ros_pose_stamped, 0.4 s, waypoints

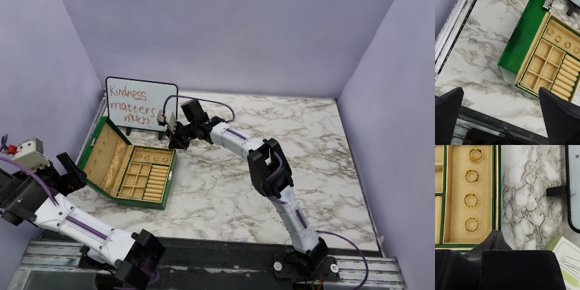R 396 175 85, 6 83 -56, 100 -7 0, 0. L 152 406 247, 79 18 -58, 37 -90 23, 87. Camera -159 -5 900, 57 0 -82, 4 -100 3
right_pose: {position: {x: 0.3959, y: 0.1750, z: 0.0852}, orientation: {x: -0.645, y: -0.603, z: -0.343, w: 0.320}}
right_gripper: {position: 0.0000}
left_pose: {position: {x: 0.1525, y: 0.4064, z: 0.2470}, orientation: {x: 0.861, y: 0.225, z: 0.456, w: 0.013}}
left_gripper: {position: 0.0866}

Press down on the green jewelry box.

right_pose: {position: {x: 0.3958, y: 0.1742, z: 0.0634}, orientation: {x: -0.656, y: -0.603, z: -0.327, w: 0.313}}
left_pose: {position: {x: 0.1541, y: 0.3995, z: 0.2431}, orientation: {x: 0.859, y: 0.220, z: 0.460, w: 0.033}}
